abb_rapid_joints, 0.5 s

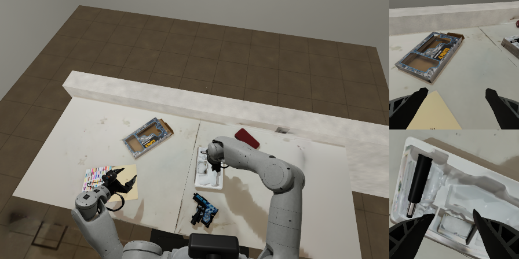R joints 15 -83 -50 -76 -127 -18 -39, 475 -20 69, 9 10 -99, -93 -36 -12, 59. L joints 106 -74 -140 -112 14 36 -81, 358 398 153, 74 -33 -59, -39 -92 2, 82. Camera 77 49 1173, 48 3 -88, 8 -100 1
T_ROB_R: MoveAbsJ [14.8,-82.9,-50.2,-75.9,-126.6,-18.2,-39.3], vmax, fine, tool0;
T_ROB_R: g_MoveTo 59.1;
T_ROB_L: MoveAbsJ [105.6,-73.6,-139.7,-112.2,14.5,36.2,-81.1], vmax, fine, tool0;
T_ROB_L: g_MoveTo 82.2;

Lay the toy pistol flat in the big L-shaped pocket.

T_ROB_R: MoveAbsJ [22.4,-73.1,-49.1,-103.6,-144.3,0.1,-39.8], vmax, fine, tool0;
T_ROB_R: g_MoveTo 59.7;
